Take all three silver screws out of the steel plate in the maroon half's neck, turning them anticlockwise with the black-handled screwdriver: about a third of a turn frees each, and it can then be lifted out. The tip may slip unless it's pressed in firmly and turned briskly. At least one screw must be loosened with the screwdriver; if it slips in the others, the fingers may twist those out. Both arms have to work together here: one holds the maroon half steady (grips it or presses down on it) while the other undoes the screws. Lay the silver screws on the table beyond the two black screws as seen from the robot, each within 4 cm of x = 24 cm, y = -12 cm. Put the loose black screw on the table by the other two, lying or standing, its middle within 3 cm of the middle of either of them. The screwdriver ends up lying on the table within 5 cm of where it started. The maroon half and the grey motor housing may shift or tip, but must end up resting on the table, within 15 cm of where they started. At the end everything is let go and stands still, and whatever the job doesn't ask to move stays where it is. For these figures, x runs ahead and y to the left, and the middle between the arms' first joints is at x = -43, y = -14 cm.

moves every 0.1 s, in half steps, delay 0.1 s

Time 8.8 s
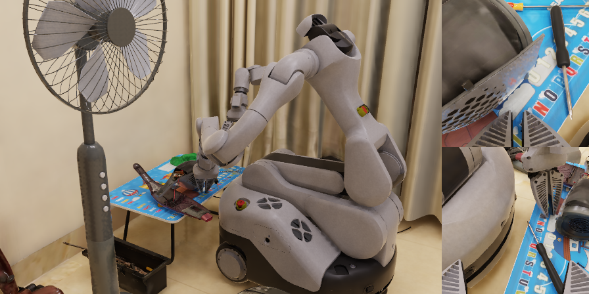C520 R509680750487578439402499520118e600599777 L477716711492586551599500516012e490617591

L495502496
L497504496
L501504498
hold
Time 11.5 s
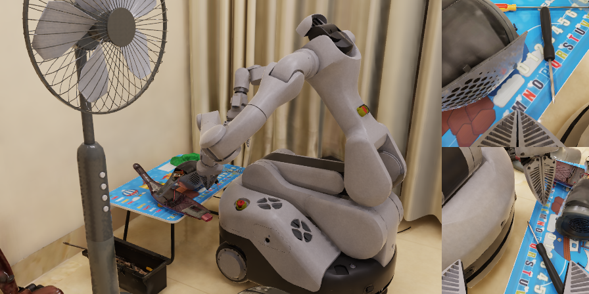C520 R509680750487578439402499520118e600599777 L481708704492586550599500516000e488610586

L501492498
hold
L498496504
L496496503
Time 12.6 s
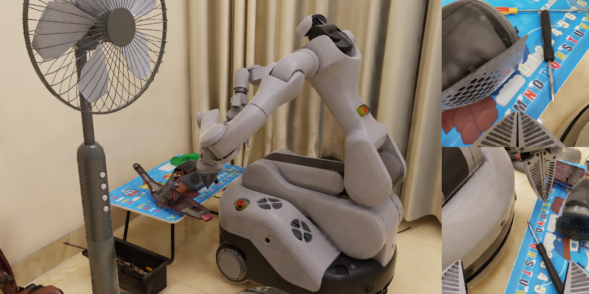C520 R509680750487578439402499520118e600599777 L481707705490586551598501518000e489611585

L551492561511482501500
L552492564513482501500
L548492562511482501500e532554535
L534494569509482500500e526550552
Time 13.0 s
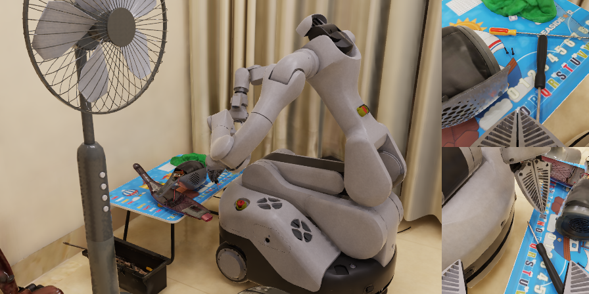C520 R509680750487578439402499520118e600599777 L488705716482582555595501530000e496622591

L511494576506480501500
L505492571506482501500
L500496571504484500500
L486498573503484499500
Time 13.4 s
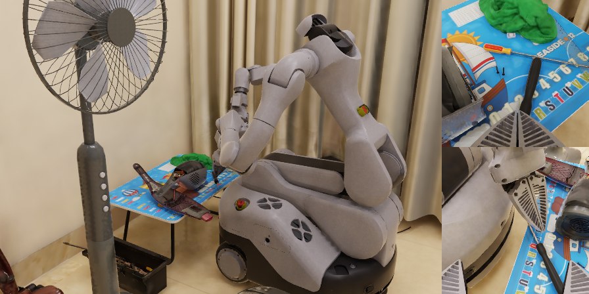C520 R509680750487578439402499520118e600599777 L490704729474579555591500542000e501631602

L477496578503484499500
L473500576502484501500
L475506572500484500500e525516583
L480506557500488500500e527514566
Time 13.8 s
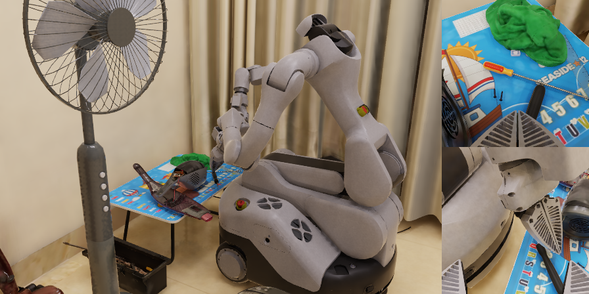C520 R509680750487578439402499520118e600599777 L485705742468579552585500552000e503635616

L486516540
L482526525
L477526516500498500500
L484516510e510506511
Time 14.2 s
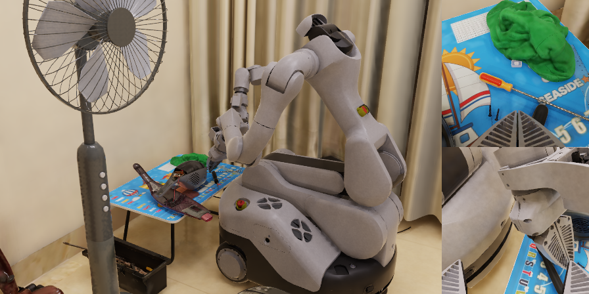C520 R509680750487578439402499520118e600599777 L482709750467579551583499556000e506636625

L490514507e516508508
L499520502
L496522500
L493514501
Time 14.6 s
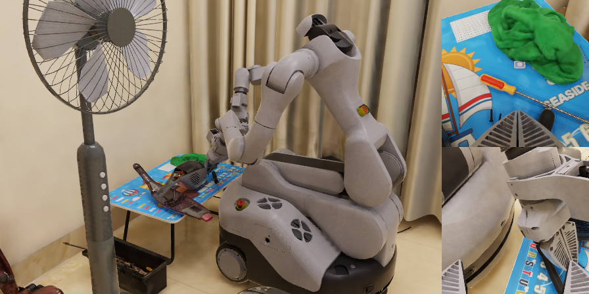C520 R509680750487578439402499520118e600599777 L479712751466579551583499556000e507636626

L493512501
L493510501
L493510501e510506502
L496512500e512506503
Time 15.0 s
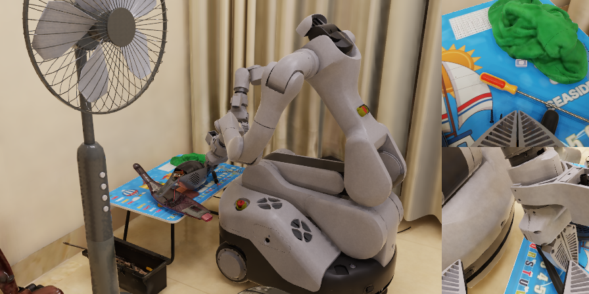C520 R509680750487578439402499520118e600599777 L477714752466579551583500556000e507636627

L504514500
L503508499500500500514
L502502501500500500511
L503502499500500500509
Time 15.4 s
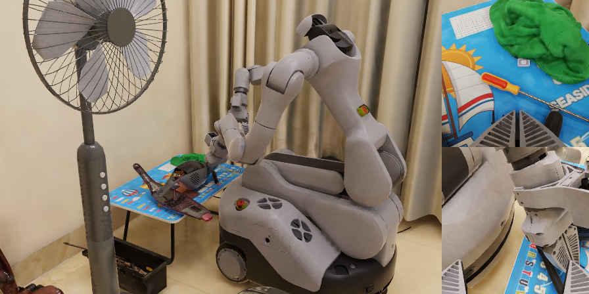C520 R509680750487578439402499520118e600599777 L478715751466579551583499556010e508637627

hold
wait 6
L500482500
L503464499
L504442497504500502500
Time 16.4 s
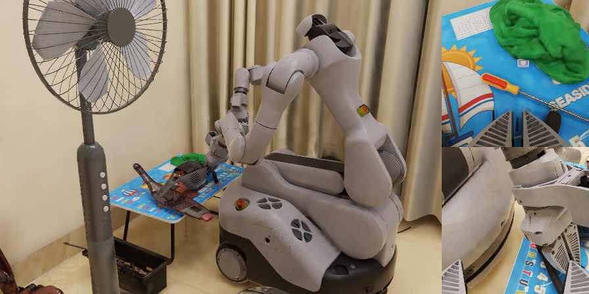C520 R509680750487578439402499520118e600599778 L478713751466579551583500556010e508637626

Re498478508 L504430495505500503500
Re498474510 L503452495
R489488510 L497454488506500505530
R498498504 L492440483514500509530e518514457
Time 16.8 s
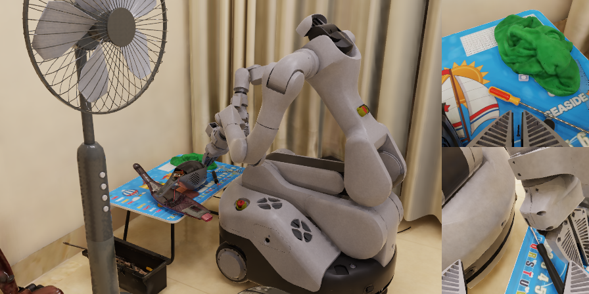C520 R508680750487578439402498520118e600596778 L478702751464576553583500556016e509638624

R505506498 L488438479514500509517e518512451
R504504497e497476507 L491442476514500509500
R501502498e496472509 L488436474515500511500
R489488506 L483434474515500511500
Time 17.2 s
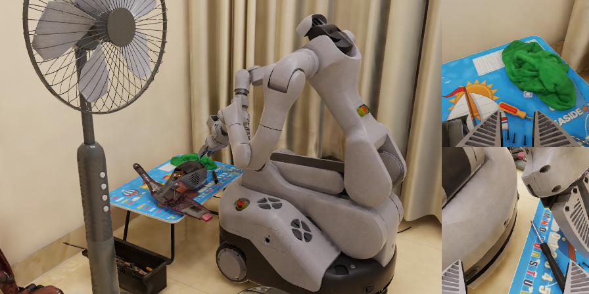C520 R509681750487578439402499520118e600595779 L476689747459568561583499556038e512640615

R492506494504496500460 L482436472513502510500
R491520487508490497460 L482436467511502510500
R487524485510488498460 L481440465509502509500
R484530482514484498462e456480499 L484448459504508506500
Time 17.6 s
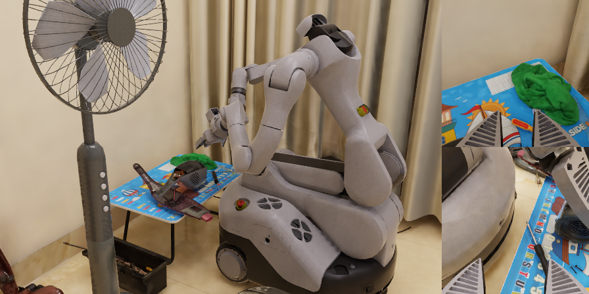C520 R506681748489580441401498515070e596593779 L472675742455559567583501556038e511638605

R483536481517482497470e449476496 L483450452499510506500
R472528480518480500492 L483454448496510509500e478474452
R474530481516480499500 L485456447494512508500
R481536480516480499500 L482456445493514506500
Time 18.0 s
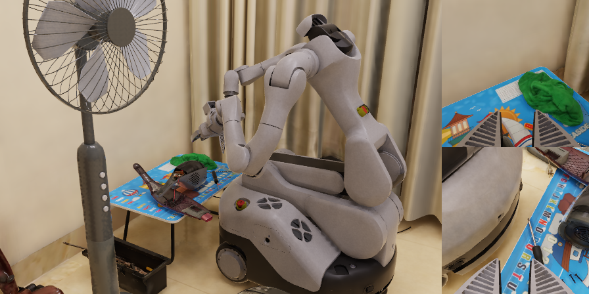C520 R502687744496586449400497503034e587592777 L469665733456557570586504550038e507634595

R483538481519480498500e443482484 L480456444492512507500
R482538483516482499500e444480483 L480456444494512508500e458432438
R474532490513484500500 L482456445494514508500e453416430
R479534492512486499500 L473454443493510510500
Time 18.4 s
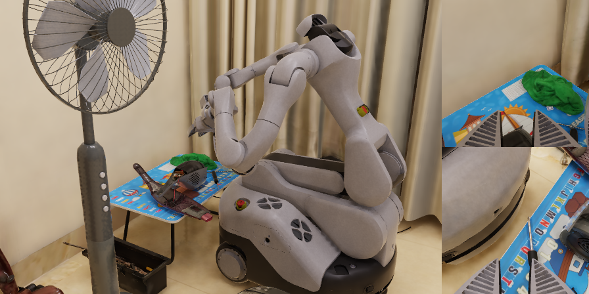C520 R497693739502590457400498491034e577591774 L466656722461558572590509542038e502625585

R495528496510492498500 L484472464495506506500
R499534497506496496500 L491482472495506502500e477434460
R496538505505498498500e473498483 L491480472495508502500e476418453
R495538502e471498482 L479474470497504507500
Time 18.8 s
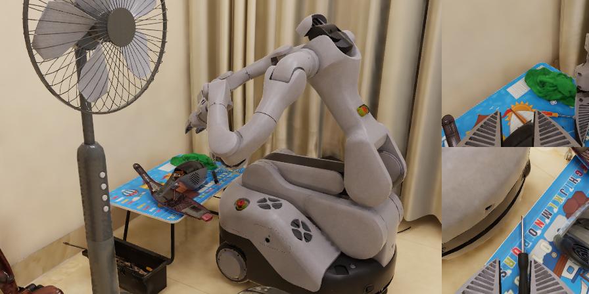C520 R493700736504592461401499486034e570593769 L463649714463559572592514536038e497611575

R490524502 L488482474498504504500
R495516506 L499492484e493446472
R501518507 L497498492e488448483
R503518508 L497502496
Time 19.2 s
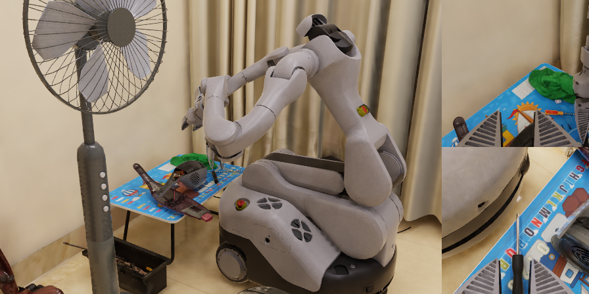C520 R490702735504592461401498485034e567594766 L462646712464558573593516534038e496603570

R501516507e484492492
R500514509e484488492
R496510514 Le492476498
R496510514 Le491472496
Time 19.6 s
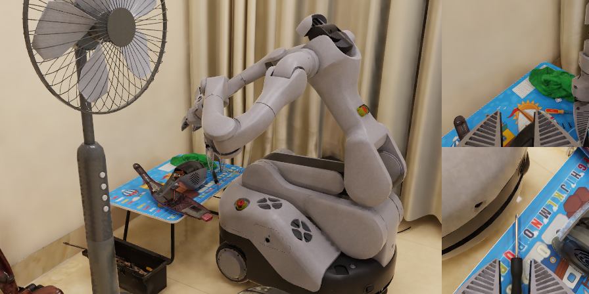C520 R489705734504592461401498485034e564595764 L462647711464559572593515534038e495599569

R501512512 L496498498
R503510512
R505506513
R507504514
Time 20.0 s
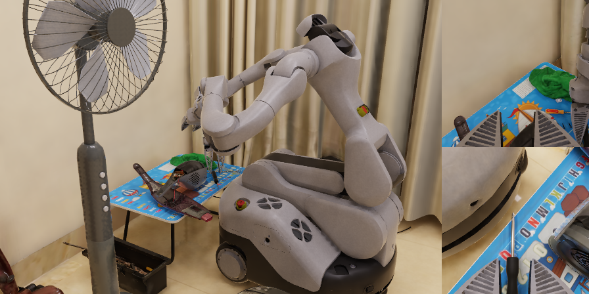C520 R489706734504592461401498485034e563596763 L461647711464559572593516534038e494597568

R507504514
R506504516
R506504516
R501498512
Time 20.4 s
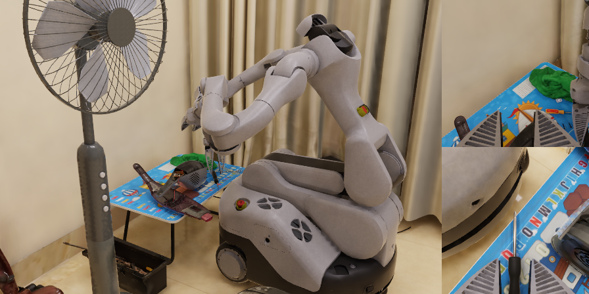C520 R489707734505592461401499485034e563596763 L461646711463559572593516534038e494596568

R500498509
R500500504
hold
hold
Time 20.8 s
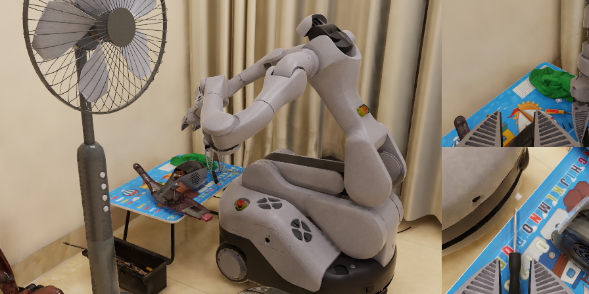C520 R489707735505592462401499485034e563596763 L461647711463559572593516534038e494596568

hold
R502512496
R502524490
R504522491
R505522494
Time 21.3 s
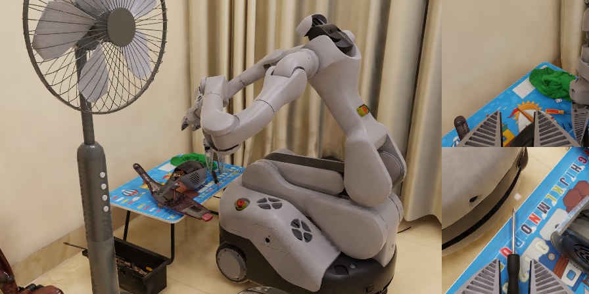C520 R489709734504592462401498485034e563596763 L461647711464559572593516534038e494596568

R504522495
R504524495
R506520496
R505516498
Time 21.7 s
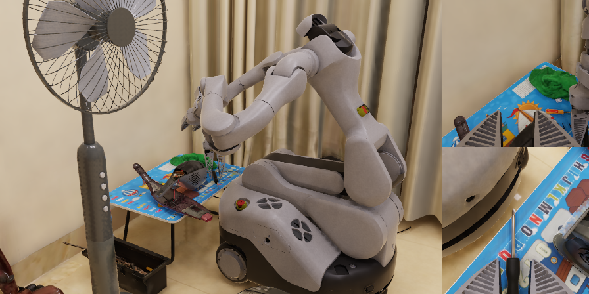C520 R489712733504592462401498485034e563599761 L461647711464559572593516534038e494596568

R504514500
R504516500e493500492
R505516498e493500492
R495508496
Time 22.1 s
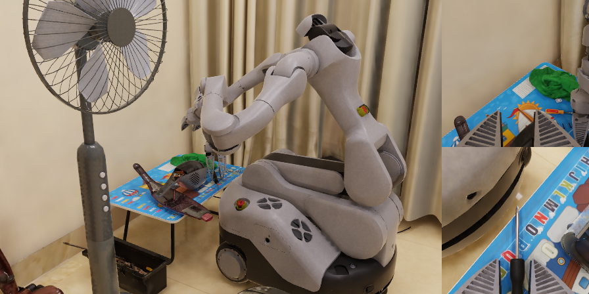C520 R490715733505592462401499485034e562600760 L461647711464559572593516534038e494596568

R496504498500500500466
R501504498500500500466
R502502496500500500484
R501502498500500500486
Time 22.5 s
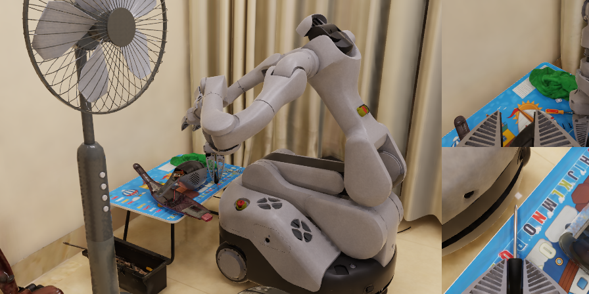C520 R489716732505592462401499485015e562600759 L461647711464559572593516534038e494596568

R501502503501500498486
R500500504501500498486
hold
hold
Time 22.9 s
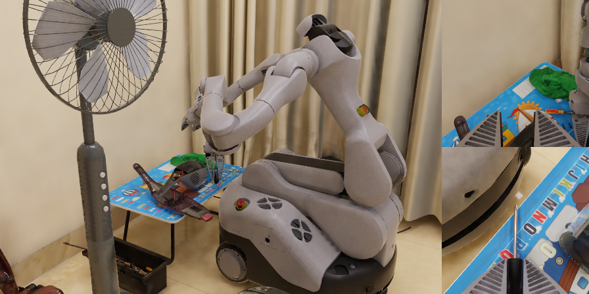C520 R489716733505593463401499485015e562600759 L461647711464559572593516534038e494596568

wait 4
R509488504
R515474511
R517460526503506499490
R515454529504512497490
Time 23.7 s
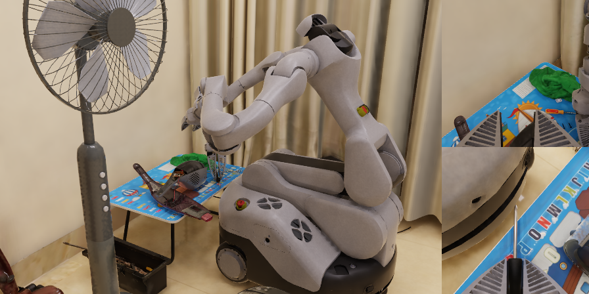C520 R492713732506592462401500484015e563597762 L461647711464559572593516534038e494596568

R506454525505522494490
R497458521506530492490
R494460517507536490490
R492462516506538487490
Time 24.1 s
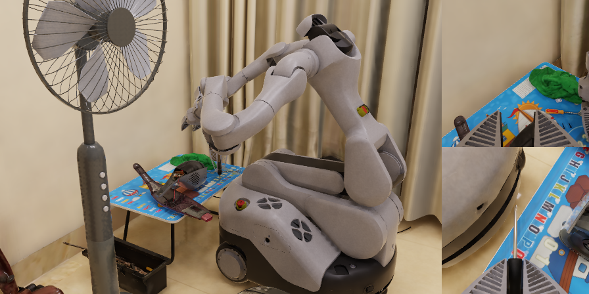C520 R493704735505593463400505500015e566588768 L461647711464559572593516534038e494596568

R492464516506538487490
R491462514508538488490
R490460513508538488490
R487460514508538488490
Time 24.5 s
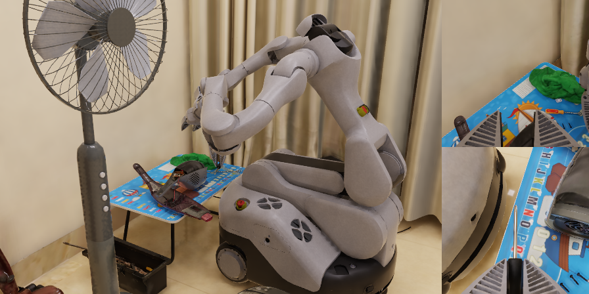C520 R492697737504594466405514529015e566582770 L461647711464559572593516534038e494596568

R487462514508538488490
R489462510508536488490
R491462509506536487490
R491462509505538489490
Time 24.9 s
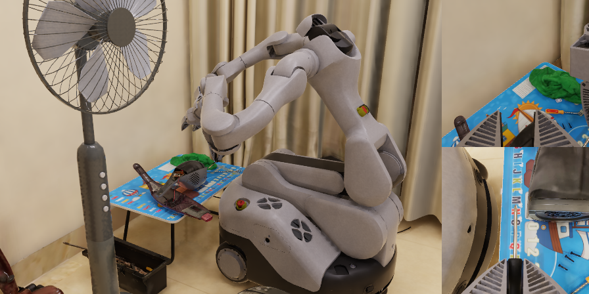C520 R490690738504595468417521552015e564577769 L461647711464559572593516534038e494596568

R490464513505538489490
R490466511505536489490
R483472508501536489490
R482478505493536490490
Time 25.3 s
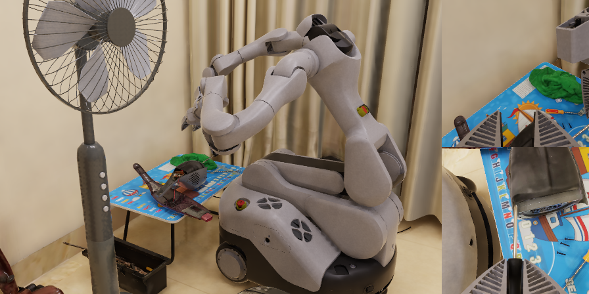C520 R488684739503595469435525572015e561576768 L461647711464559572593516534038e494596568

R481486502488536492490
R483492499486538491490
R481494498486538491490
R480494500486536491490
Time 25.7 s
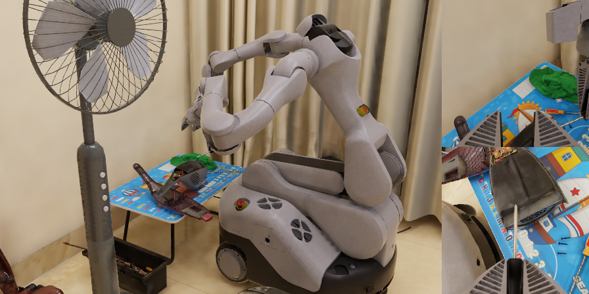C520 R484681739499592461453534582015e559578766 L461647711464559572593516534038e494596568

R480492500486536491490
R481492498486536493490
R481494498486536493490
R485494499485536491490
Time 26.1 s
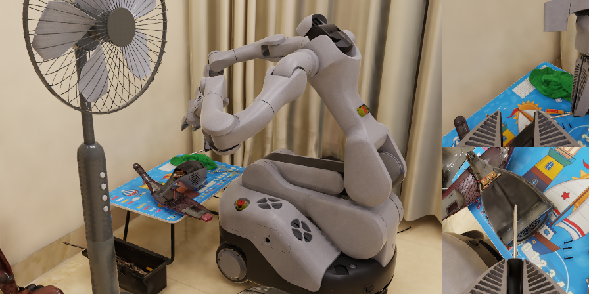C520 R479679737492588453476544586015e557582763 L461647711464559572593516534038e494596568

R485494499485536491490
R482492496486536491490
R483494499486536491490
R487496500485536491490
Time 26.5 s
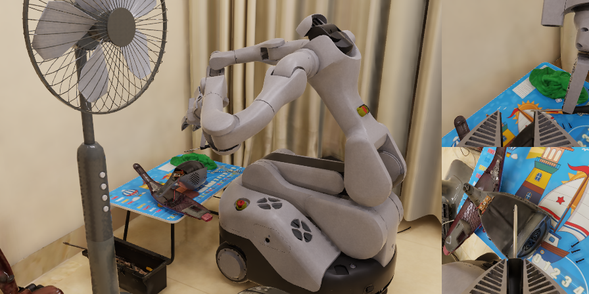C520 R474676736483583447499554584015e556586761 L461647711464559572593516534038e494596568

R486496502485538491490
R487496500485536491490
R490498502485536491490
R489498499485536491490e539518529
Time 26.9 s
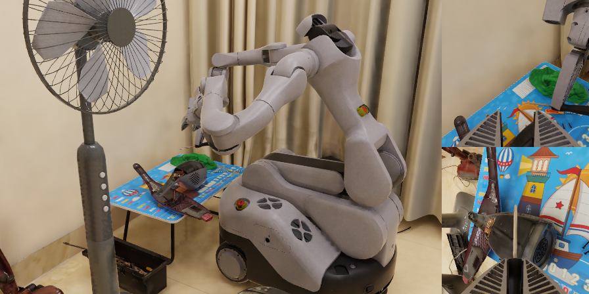C520 R467673735471577444525563574015e559590762 L461647711464559572593516534038e494596568

R492500503485536491490e553518538
R481494509486538491490
R482494509486538491490
R488500507486536491490
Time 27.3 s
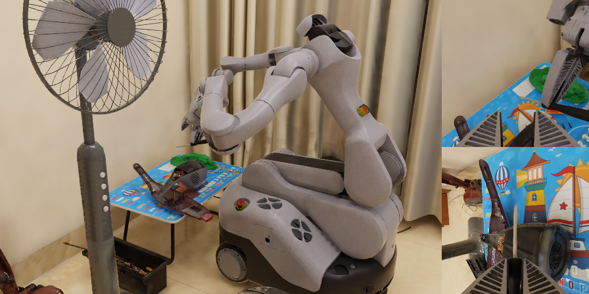C520 R464671734463573443543568559015e567594767 L461647711464559572593516534038e494596568

R486498507486536493490
R485498504486536493490
R485498504486536491490
R486498502486536491490
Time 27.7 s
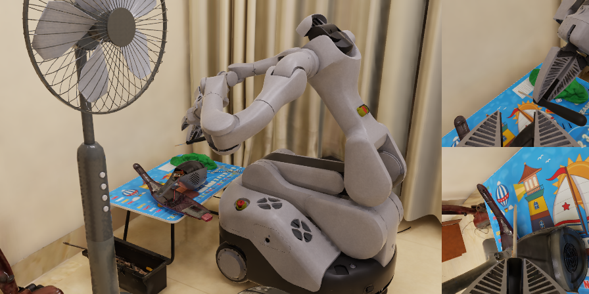C520 R459669734451569447560571536015e580598772 L461647711464559572593516534038e494596568

R484496501486536493490e549534503
R482494500486536493490e544542496
R491508496483534490490
R491506496485532491490
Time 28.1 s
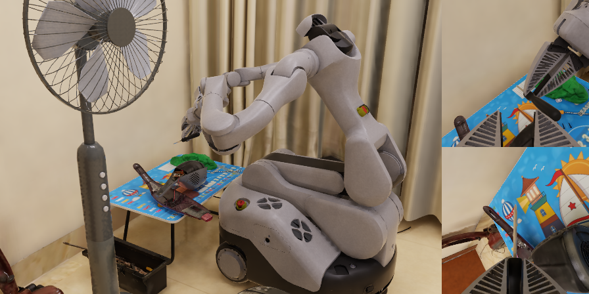C520 R454666735441566454569571513015e588603773 L461647711464559572593516534038e494596568

R496508494490522493490
R501512489492518494490
R494500495491518496490e513536482
R495500496491518496490e510538478
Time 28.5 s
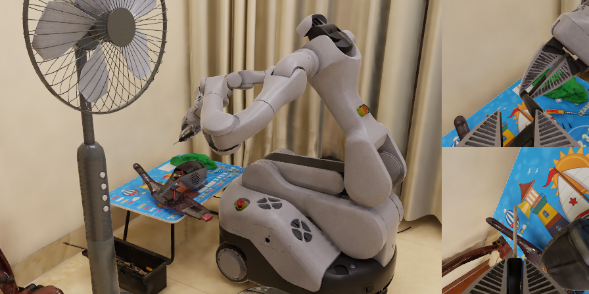C520 R451665735436565459572570497015e591610770 L461647711464559572593516534038e494596568

R500512491494514495490
R498508490494512495490
R491498496493514497490e502532477
R491494496492514498490e501540470
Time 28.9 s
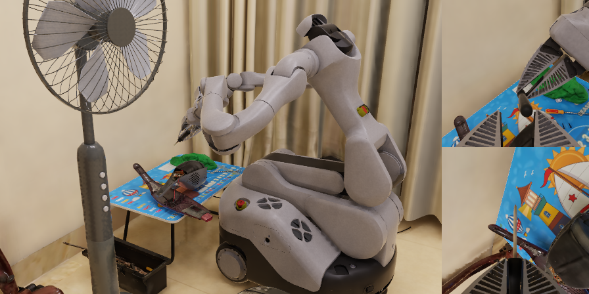C520 R449664735433564463572568486015e593615767 L461647711464559572593516534038e494596568

R502512486495508497490
R506512487
hold
hold
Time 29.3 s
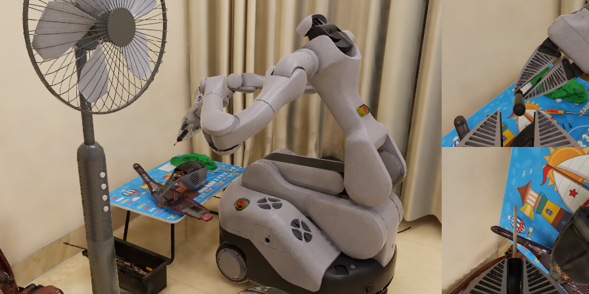C520 R449666733432564464573566482015e593619764 L461647711464559572593516534038e494596569

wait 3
L494510513497500501500
L490520526
L478518538
L474518541
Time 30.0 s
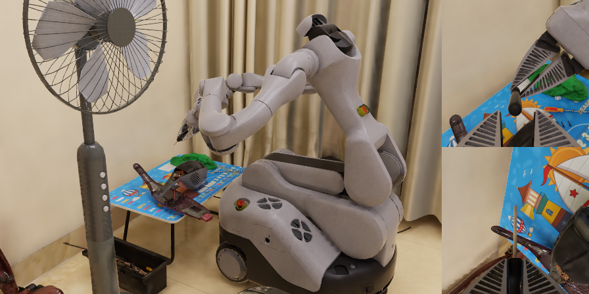C520 R449666733432564464573566482015e593619764 L461651714464560571593516534038e491598572

L485510528
L487506523e485504524
L490514522e485502524
L485510522
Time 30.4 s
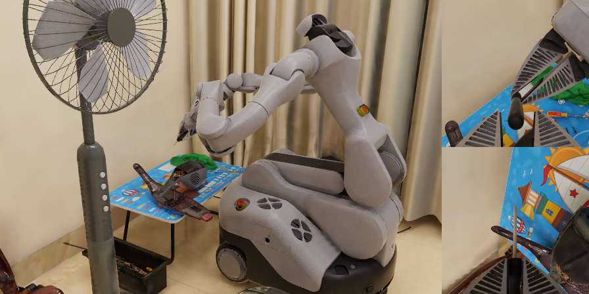C520 R449666733432564464573566482015e593619764 L458654719464560571593516534038e489601577

L487506518
L492506516
L496506514
L497504512
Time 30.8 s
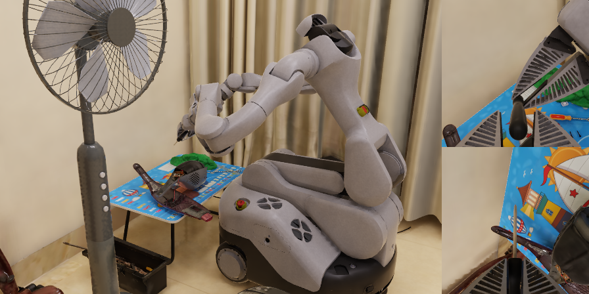C520 R449666733432564464573566482015e593619764 L456657722463560571593517534038e487602580

L497504512
L495504511
L495504511
L498504508
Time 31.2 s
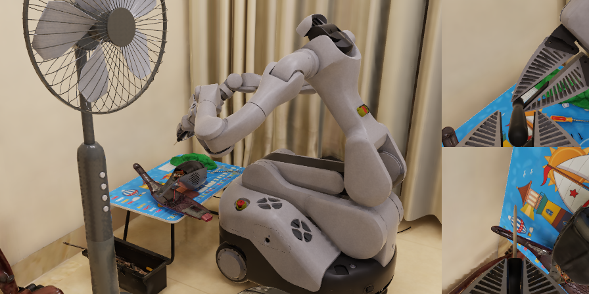C520 R449666733432564464573566482015e593619764 L455658724463560571593517534038e487603582

L500500504498500499461
L501500503498500499461e494494504
L499500502500500500475
L500498500500500500475
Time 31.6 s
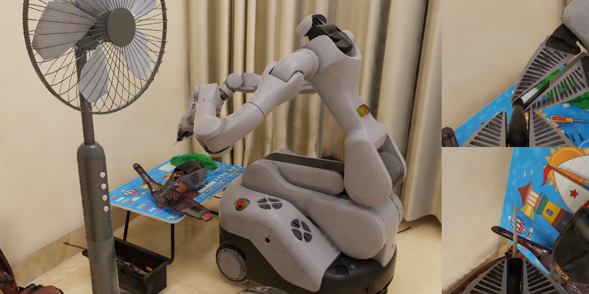C520 R449666734432564464573566482015e593619764 L455658725463560571593517534026e486604583

L500498500500500500475
hold
hold
hold
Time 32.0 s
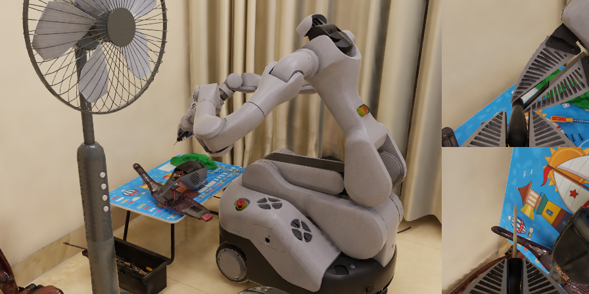C520 R449666734432564464573566482015e593619764 L455658725463560571593516534026e486603583

hold
R500500500500498500526
R500500500500498500526
R500500500500500500522
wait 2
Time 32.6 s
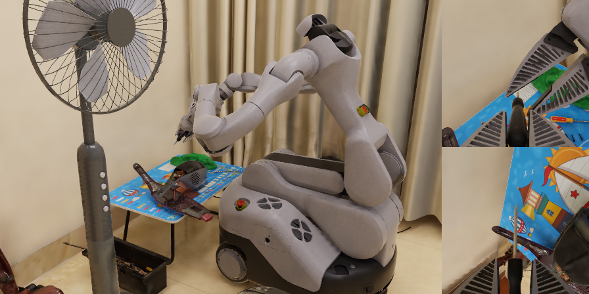C520 R449665734432564464573567483038e593619765 L455658725463560571593516534026e486603583

hold
hold
R514490509
R526478515
R537470520503498499500
